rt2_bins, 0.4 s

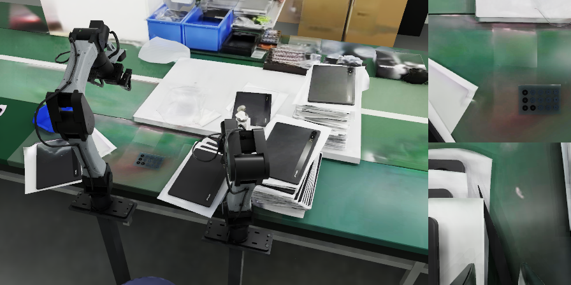R 273 -178 42, 57 -10 -82, -17 -99 0, 28. L 276 272 292, 44 -1 -90, 1 -100 2, 98. Camera -739 -362 1007, 74 21 -64, 27 -96 0

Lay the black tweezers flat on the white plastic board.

0 132 127 106 129 130 128 183 128 128 128 128 128 128 0
